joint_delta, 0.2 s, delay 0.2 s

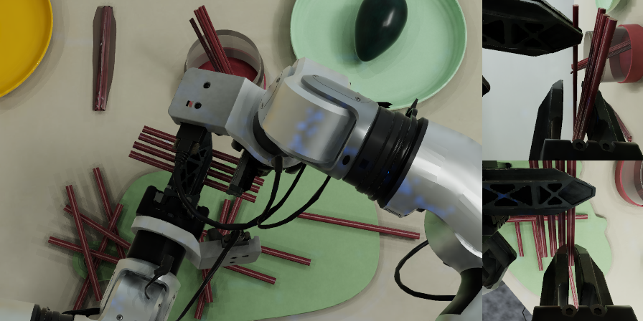R joints -88 -35 67 9 55 83 39, 301 -19 107, 7 23 -97, 94 -35 -2, 5. L joints -46 38 -94 -29 31 74 20, 323 28 101, 93 -35 -1, 3 12 -99, 18. Camera 26 -20 833, 36 2 -93, 0 -100 -2

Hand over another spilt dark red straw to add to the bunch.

R494502503504499500506515 L500500500500500500500491
